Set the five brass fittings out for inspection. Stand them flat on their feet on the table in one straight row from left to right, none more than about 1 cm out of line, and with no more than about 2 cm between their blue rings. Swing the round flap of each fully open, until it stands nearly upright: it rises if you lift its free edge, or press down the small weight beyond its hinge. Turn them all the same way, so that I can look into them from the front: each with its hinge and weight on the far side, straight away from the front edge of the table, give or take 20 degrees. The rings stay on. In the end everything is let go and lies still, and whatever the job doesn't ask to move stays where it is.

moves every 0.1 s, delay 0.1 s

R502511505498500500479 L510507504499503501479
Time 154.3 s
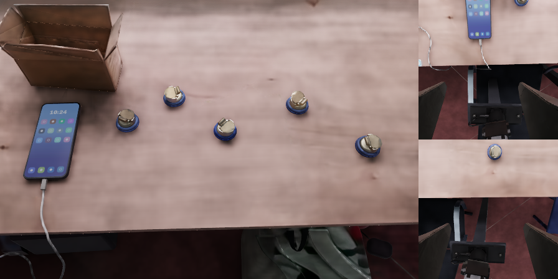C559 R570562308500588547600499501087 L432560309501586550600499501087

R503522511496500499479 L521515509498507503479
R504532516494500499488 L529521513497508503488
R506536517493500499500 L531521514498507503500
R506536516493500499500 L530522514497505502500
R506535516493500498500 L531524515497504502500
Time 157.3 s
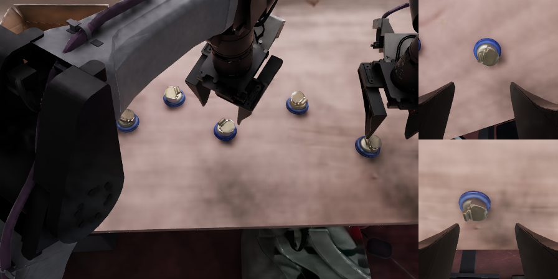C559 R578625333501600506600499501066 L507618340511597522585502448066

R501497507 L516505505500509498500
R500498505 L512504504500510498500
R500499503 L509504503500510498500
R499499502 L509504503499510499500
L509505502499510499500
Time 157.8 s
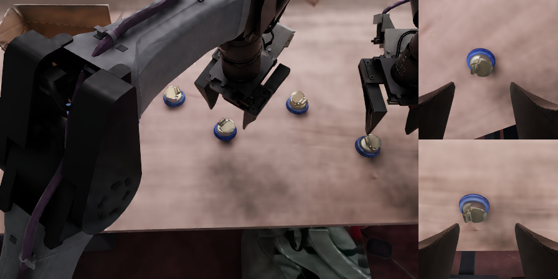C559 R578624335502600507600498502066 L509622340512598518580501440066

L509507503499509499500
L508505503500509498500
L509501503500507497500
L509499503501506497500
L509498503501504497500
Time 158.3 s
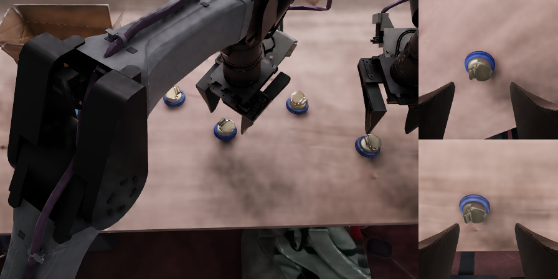C559 R578624335502600507600498502066 L509624340512598515577501436066

L508499503501503498500
L508499503501503498500
L508498504501503497500
L507498503501503498500
L506497502501502498500
L504498502
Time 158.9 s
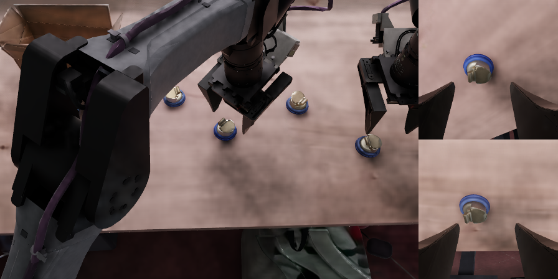C559 R578624335502600507600498502066 L510624340514598515575500434066

L502499501
hold
hold
hold
R500504499499500500485 L500504500500500500469
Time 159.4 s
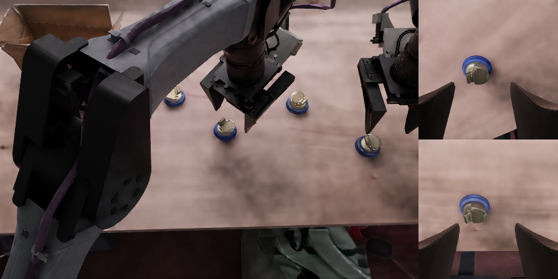C559 R578624335502600507600498502066 L511624340515598515575499434066

R500507499498500500485 L500508500499500501469
R500510498497500500492 L498512498497500502484
R500511497497500500500 L497515497496500503500
R500510497497500500500 L497513496497500502500
R500511497497500500500 L497510496497500502500
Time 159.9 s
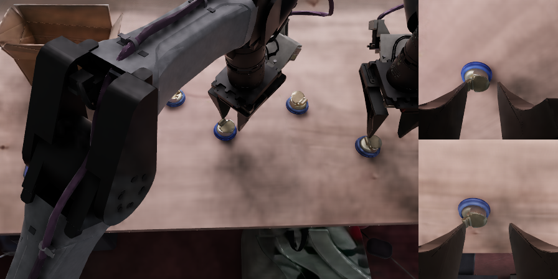C559 R578628334501600504600499502051 L511628341514598514575499434036

R500512497496500501500 L497511496497500502500
R500513496496500501500 L497514495496500503500
R500514496496500501500 L496517495496500503500
R500516495496500500500 L496519494495499503500
R501514495496500500500 L496517493495499503500
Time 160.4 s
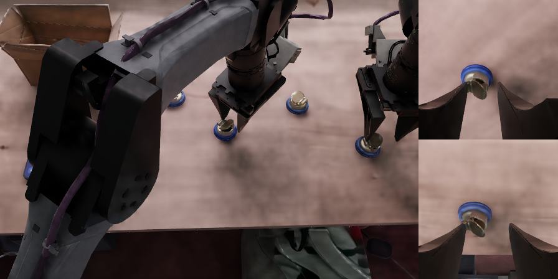C559 R577630334500600501600500503051 L511629341513598513575499433036

R501512496497500500500 L496515494496499503500
R502497499502500499500 L497500496499499501500
R502484502505500499500 L499487498501499499500
R494483503507498498500 L495487502504499497500
R486482505509496498500 L492486506507499495500
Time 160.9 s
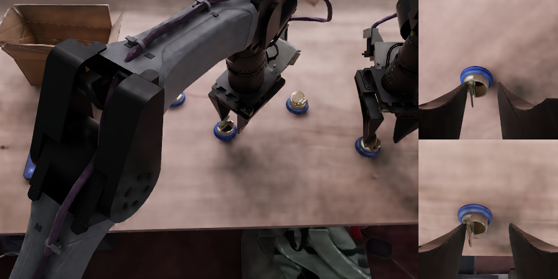C559 R577630334501600501600499503051 L511630341513598514575499433036

R486483503508496498500 L490486503506499496500
R491489497504498499521 L489489497502499499537
R499496495501500500521 L489491497500499500537
R502502493499501500509 L489496497499498501518
R502506493498501500500 L489500497
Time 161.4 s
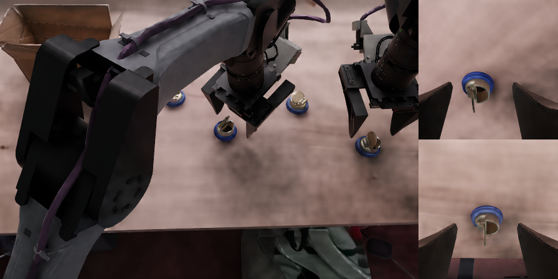C559 R573628336502600506600498507071 L512630342516597517574500432072

R502509492 L489503497498498502500
R502510491497501500500 L488504496498498502500
R501512490496501500490 L489506496497498502489
R501514490495501501490 L488508496497498503489
R501517489494501501494 L488511495496498503494
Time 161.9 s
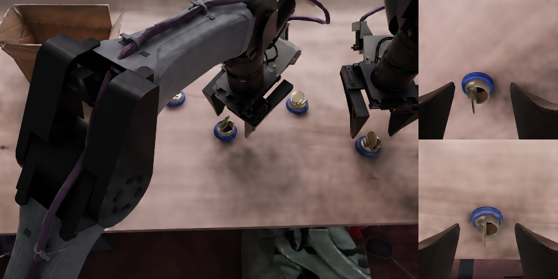C559 R573630336502600505600498507060 L512631342516597517574500432060

R501517489494501501500 L488514495496498503500
R501513490495501501500 L487514495496498503500
R501509491497501500500 L487513495496498503500
R501507492 L488511495496498503500
R502506492 L488511495496498503500
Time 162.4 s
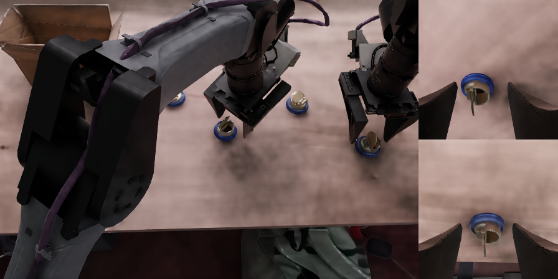C559 R573633335501600502600499507060 L512632342516597517574500432060

R501506492 L488510496496498503500
R501506492 L488508496497498503500
R502504494 L489507496497498502500
R502501497 L491506497498499502500
L496502499
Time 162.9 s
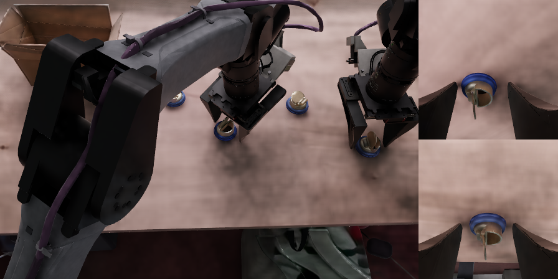C559 R573634333501600500600499507060 L509634341514598514575499433060

hold
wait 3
L496499498
L494499498
L494499498
L496499499
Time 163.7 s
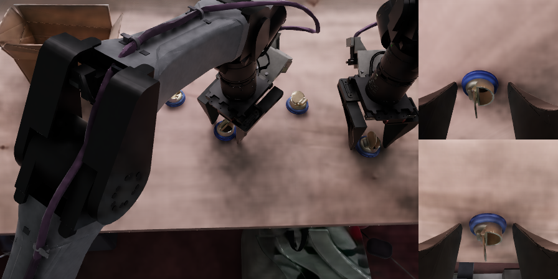C559 R573634333501600500600499507060 L508634340514598513575499434060

L497499500500500500460
L497500500500500500460
L498499501500500500478
L498499501501500500480
L499488503503507498480
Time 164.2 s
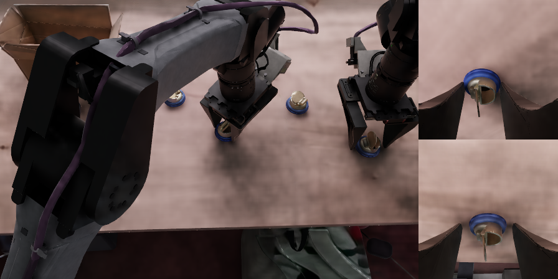C559 R573634333501600500600499507060 L508634340514598513575498434042

L501477504505513497480
L503463506507518495490
L506449508510521492490
L510450501510523492490
L514456493510524493490
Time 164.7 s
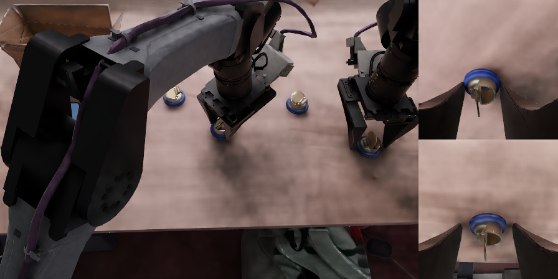C559 R573634333501600500600499507060 L507629340517598513561500421042

L516468481508524495490
L519476474507524496490
L524477467506525496490
L526474467507526495490
L525473473508525495490
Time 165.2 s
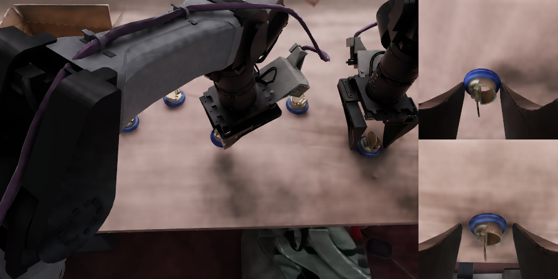C559 R573634333501600500600499507060 L508627329519598510537502407042

L522474478508524495490
L517488486504523496490
L514499492500521497490
L512504496499518498490
L511508496498513498490
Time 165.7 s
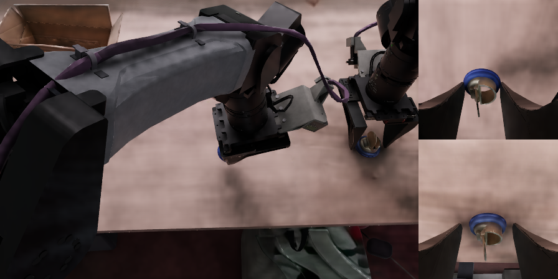C559 R573634333501600500600499507060 L511626324522597506511504401042

L510512495496508499490
L509513494496505500490
L509511495496504499490
L509507496497503499490
L510506496497502499504
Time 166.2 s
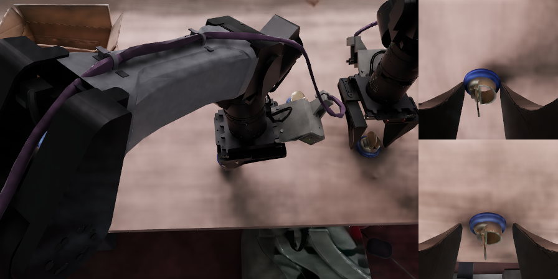C559 R573634333501600500600499507060 L511631323519598502506501400042

L510506496497502499500
L510506496498502498490
L511502497498502498490
L511500498499502497504
L511499498499502497500
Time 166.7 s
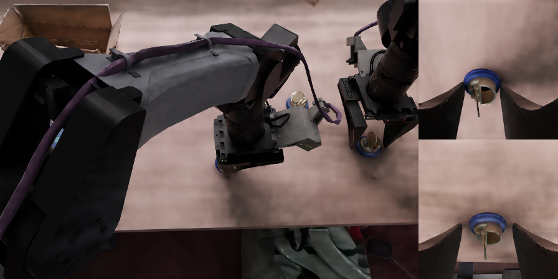C559 R573634333501600500600499507060 L510634322517599499506498400042

L511498498499502497490
L512498498499501497490
L512498498499501497504
L511498499500501497500
L511497499500501497490
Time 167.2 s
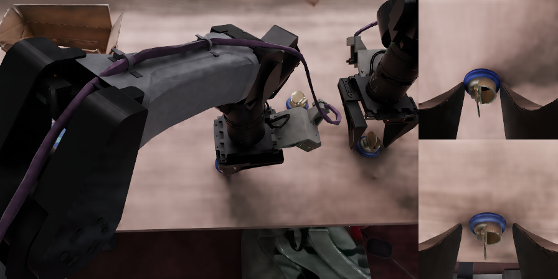C559 R573634333501600500600499507060 L510634322517598499506498400042

L510498499
L508498500500501498504
L504498501
L500498503501499499490
L499498503
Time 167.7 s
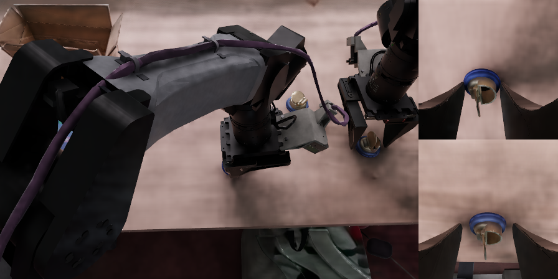C559 R573634333501600500600499507060 L513634321520598498504497400042

L499498503501499500504
L499499502
L499498503501499500490
L499499502
L499499502501499500504
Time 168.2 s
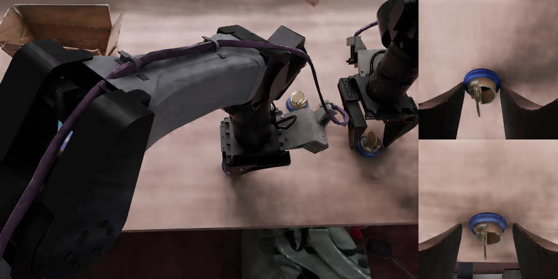C559 R573634333501600500600499507060 L513634321520598498504497400042

L499499502
L498499501500500500490
L499499501
L499499500500500500504
R500501500500500500474 L499499500500500500518
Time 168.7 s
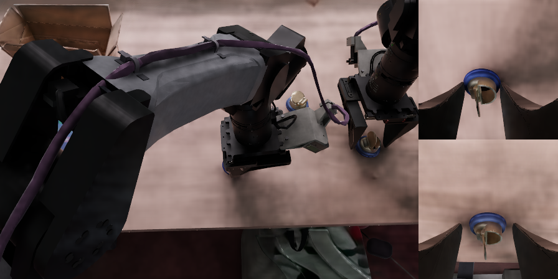C559 R573634333501600500600499507060 L513634321520598498504497400042

R500501500500500500474 L499500500500500500517
R500501500500500500472 L500494501501500500520
R500500500500500500478 L501489502502500499509
R500489503503507500479 L503476504505500496505
R501478506506513499479 L504464506508500494500
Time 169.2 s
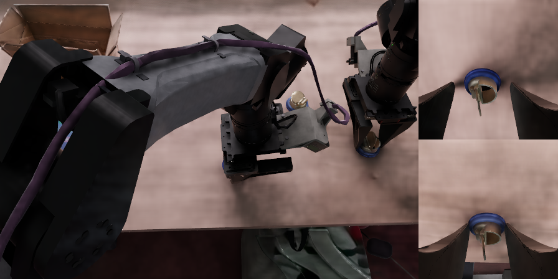C559 R573634333501600500600499506042 L513634321520598498504497400067

R502464508510518498490 L504454506510506492500
R503455510513521497490 L504449506510512491500
R497466506510524499490 L491463508509514496500
R491482501505526501490 L478479512508515501500
R483496496501526503490 L465489517507513505500
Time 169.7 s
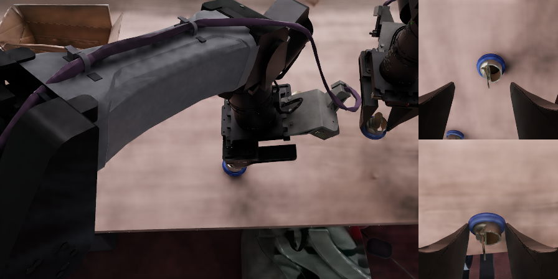C559 R572621336505599514598498481042 L514621324527596506495507400067

R478502493499525504490 L456494517506512507500
R477501494500521504490 L456496515506511508500
R474497497502520504490 L454497514506511510500
R473496497502520504490 L452497513506511511500
R474496497502519504490 L454497512505511510500
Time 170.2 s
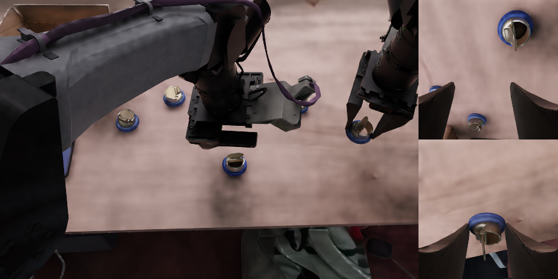C559 R564622332505599511588501453042 L498621333521597509482513402067

R473497498501519505490 L452497513505511511500
R472498497501520505490 L452497513505511511500
R473498497501519505490 L454497511505511511500
R472498497501519505490 L453497511505511511500
R472497497501520505490 L452496513505511511500
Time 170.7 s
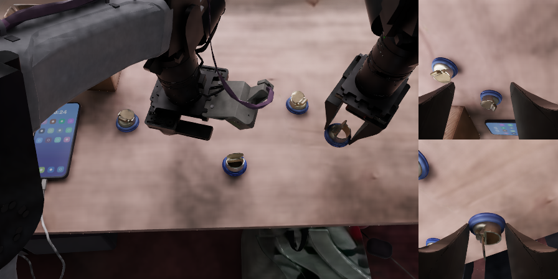C559 R556621330504599511577504436042 L484622339513599511472514405067

R473497497501519505490 L455496513505511511500
R469497496501521506490 L457496513504512511500
R466498496501524507490 L459497511504514511500
R462498494500527508490 L470505505501515509500
R461498494500528508490 L480514497497516507500
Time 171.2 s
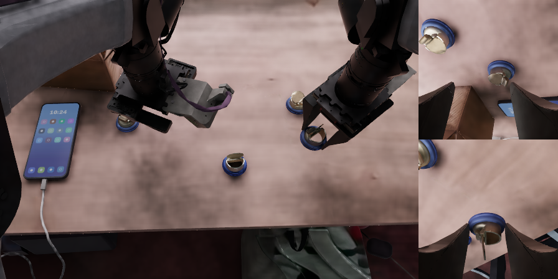C559 R545621327502599511557508419042 L470623346505599515459515410067

R461498494499529508490 L489515493496514505500
R462497494499529508490 L492516492496512504500
R467498496499530507490 L492514493496507503500
R471498497499530507490 L493512493496504503500
R482510496496528504490 L493511493496503502500
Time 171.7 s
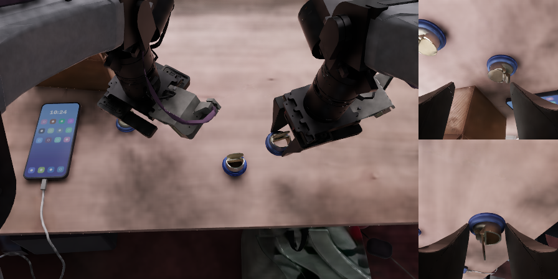C559 R531621323498599511526511404042 L469624345504599513448513416067

R491519496493524501490 L493511493497502502500
R497523496492519499490 L493511492497501502500
R499525496492512498490 L493511492496501502500
R500530494491507497490 L494508494497501502500
R501530494491503497490 L496505496
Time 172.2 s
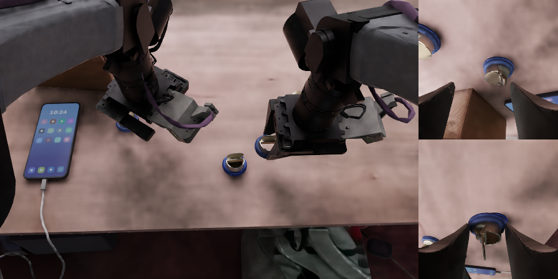C559 R529625322499600506504506400042 L468626345504599512447512416067

R501526494492501497490 L497505496
R501523495493500497490 L498503498
R501522495494500497490 L499502499
R501522495493500497490 L499501499
R501523494493499497490
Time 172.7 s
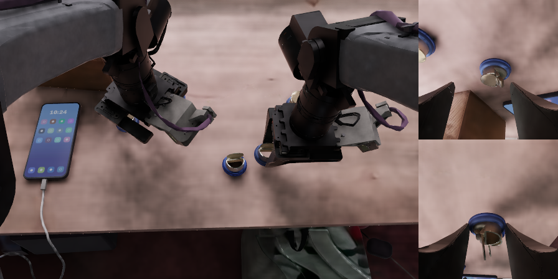C559 R530629321500600502502502400042 L467627344503599511446510416067

R501521494493499497490
R500517495495499498490
R500515496496499498490
R500514496496499498490
R500514496496499498490
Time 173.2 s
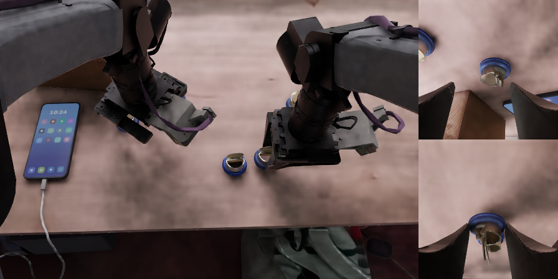C559 R530631320500600500502500400042 L467627344502599511446510416067

R500513496496499498490
R500511497496499498490
R500506498
R500502500
hold
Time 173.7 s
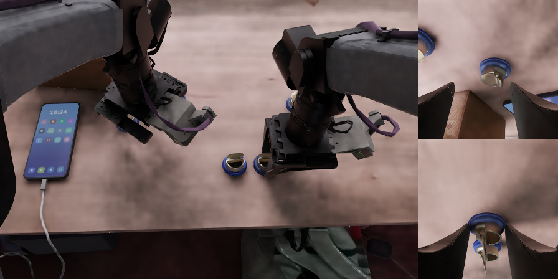C559 R530634319502600496503496400042 L467627344502599511446510416067

hold
hold
hold
hold
hold
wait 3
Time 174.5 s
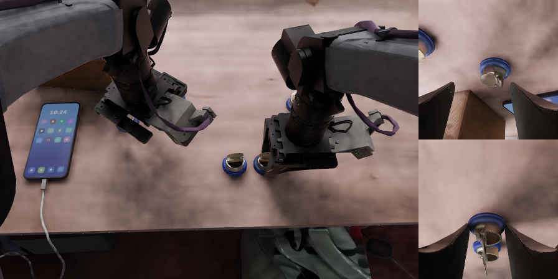C559 R530634319502600495503495400042 L467627344502599511446510416067

R500499501501500500517 L500501500500500500474
R500498501501500500517 L500501500500500500474
R500494502502500501522 L500502499499500500486
R499489503504500501509 L500503499
R499477506508500502500 L500505500
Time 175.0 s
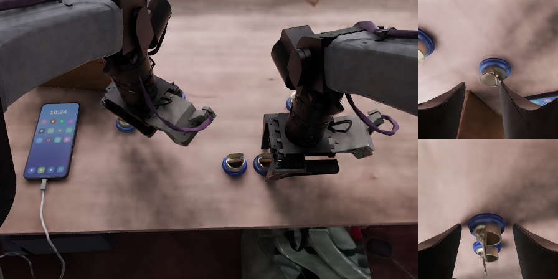C559 R530634319503600495503495400066 L467627344502599510446510416041

R498464509512500504500 L500505500499500500500
R497453511515494505500 L499506498
R497449511515487506500 L499507498498500500500
R504463521511480503500 L499508498497500501500
R511475530508476501500 L499510497497500501500
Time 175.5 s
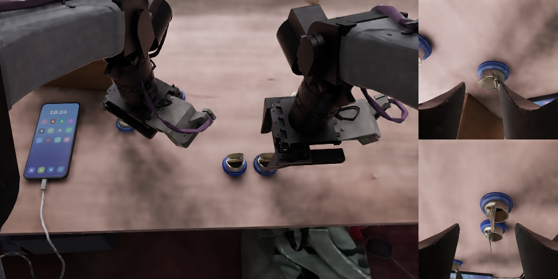C559 R529622326500600510516510402066 L467629343502600509446508416041

R518486537505477499500 L500511499
R523498535501479497500 L500512499497500500500
R523500535500480497500 L501511498
R517497525501484498500 L501508499
R517495527502485498500 L501504500
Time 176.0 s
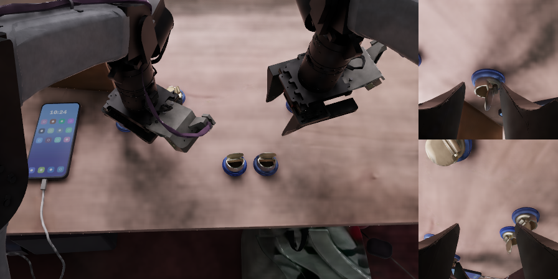C559 R535622340501599511537510408066 L466632342500600505446504416041

R519495531502484498500 L502501500
R524497538502483497500 L502502500
R521498527501487498500 L502502500
R520498526501484497500 L502489502503500498500
R519496528501481496500 L503478505506500497500
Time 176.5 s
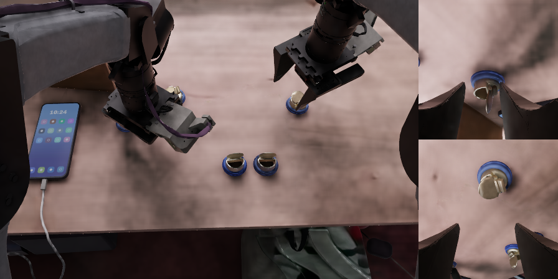C559 R541621353502599510556507417066 L466632342500600505446504416041

R517496525503484497500 L503478505506500497500
R514507512500485499500 L497478505502501498500
R510513501497485500500 L491480506498502498500
R507511499497489500500 L493480511501502498500
R506508498498491501500 L499487516503502497531
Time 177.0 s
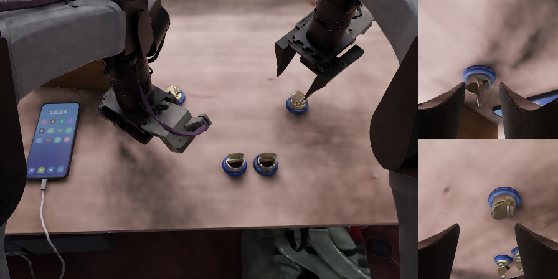C559 R543626358503600509570504429066 L463629342499600502446501416048

R505503500499494502500 L503497509501502497531
R505499500500496502500 L504503507500502498515
R504499500500498502500 L504505506500502498500
R504498500 L504505506500502498500
R504498500 L504502506
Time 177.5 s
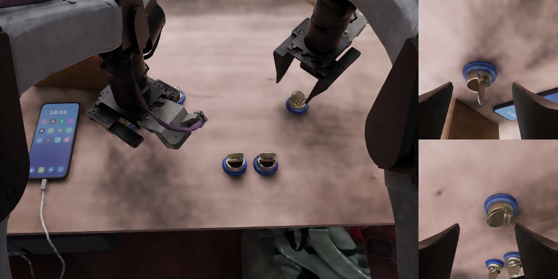C559 R544627358503600508573503432066 L463632342498600499446498416071

R504498500 L504502505500501498490
R504498500 L504503505499501498490
R503498500 L504505505499501498494
R502498500 L504504506
L504499507501501497500
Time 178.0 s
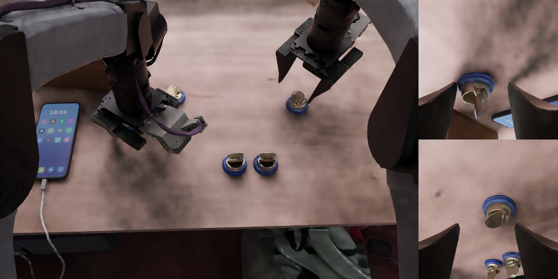C559 R545627358502600508573504432066 L463635341497600496446495416061

L504498507501501497500
L504498508502501497500
L504498508502501497500
L504498507501501497500
L504498507501501497500
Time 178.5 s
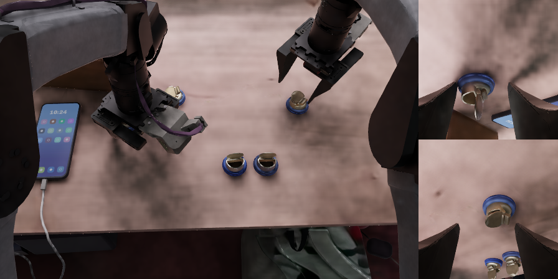C559 R545627358501600508573505432066 L463635341497600496446495416061

L504498506501501497500
L503498504
L502498503
L501498502
L500498502
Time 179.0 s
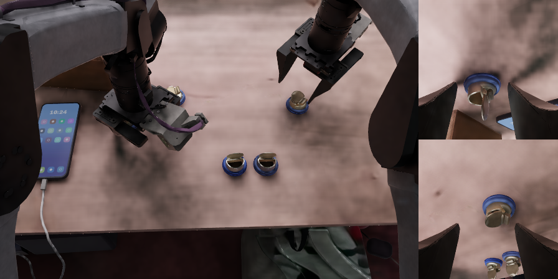C559 R545627358501600508573504432066 L464635342500600496445497417061

L500498501
hold
hold
hold
R500500501500500500478 L499499500501500501474
R500500500500500500478 L499500500500500501474
